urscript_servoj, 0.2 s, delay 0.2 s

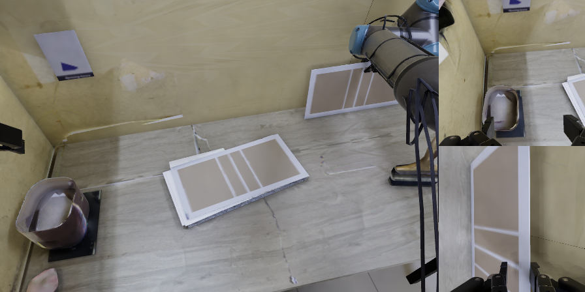R joints -111 -131 -65 -49 99 -289, 767 -668 197, 45 0 -89, 89 -1 45, 31. L joints -46 -54 -111 -85 69 -137, 379 327 429, 48 -3 -87, -4 -100 1, 88. Camera 3 6 787, 65 -11 -75, -20 -98 -3
servoj([-1.9392, -2.2851, -1.1293, -0.8607, 1.7334, -5.0365]) # right
rq_move(165) # right
servoj([-0.7950, -0.9396, -1.9333, -1.4837, 1.2045, -2.3925]) # left
rq_move(0) # left

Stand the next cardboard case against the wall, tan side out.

servoj([-1.9402, -2.2552, -1.1114, -0.9096, 1.7347, -5.0366]) # right
rq_move(121) # right
